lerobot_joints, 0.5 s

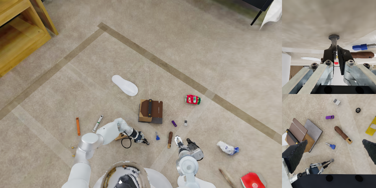R joints -95 70 42 136 96 -18 65, 321 -312 283, 56 -9 -82, -75 -48 -46, 95. L joints 11 -84 77 -32 146 26 -48, 366 -109 26, -30 -69 -65, 91 -41 0, 9. Camera 80 -30 1531, 43 -2 -90, -1 -100 2
{"right_j1.pos": -94.6, "right_j2.pos": 70.1, "right_j3.pos": 42.0, "right_j4.pos": 136.2, "right_j5.pos": 95.8, "right_j6.pos": -18.2, "right_j7.pos": 65.4, "right_grip.pos": 100, "left_j1.pos": 10.6, "left_j2.pos": -84.2, "left_j3.pos": 77.1, "left_j4.pos": -31.6, "left_j5.pos": 146.5, "left_j6.pos": 26.1, "left_j7.pos": -48.2, "left_grip.pos": 9}

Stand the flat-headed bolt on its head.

{"right_j1.pos": -94.6, "right_j2.pos": 70.1, "right_j3.pos": 42.0, "right_j4.pos": 136.2, "right_j5.pos": 95.8, "right_j6.pos": -18.2, "right_j7.pos": 65.4, "right_grip.pos": 100, "left_j1.pos": 13.2, "left_j2.pos": -72.9, "left_j3.pos": 75.0, "left_j4.pos": -52.4, "left_j5.pos": 144.6, "left_j6.pos": 11.5, "left_j7.pos": -29.3, "left_grip.pos": 0}
